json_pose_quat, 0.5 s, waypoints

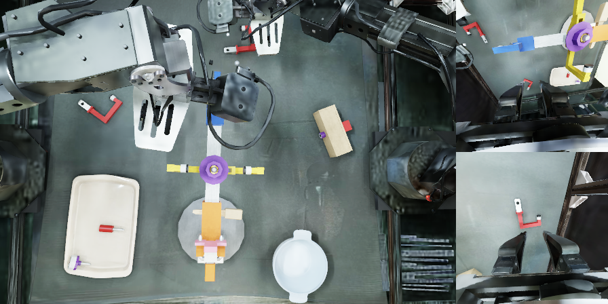R 319 -97 61, 20 11 -97, 97 8 21, 35. L 101 70 250, 0 3 -100, -99 16 1, 33. Camera -3 -2 699, 7 -5 -100, 0 -100 5
{"right": {"position": [0.319, -0.097, 0.061], "rotation": [0.038, 0.670, 0.734, 0.109], "gripper": 0.035}, "left": {"position": [0.101, 0.070, 0.250], "rotation": [0.011, -0.650, 0.760, 0.013], "gripper": 0.033}}

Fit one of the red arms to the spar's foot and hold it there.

{"right": {"position": [0.295, -0.077, 0.070], "rotation": [-0.017, 0.655, 0.755, 0.020], "gripper": 0.036}, "left": {"position": [0.114, 0.095, 0.228], "rotation": [0.014, -0.793, 0.609, 0.010], "gripper": 0.032}}
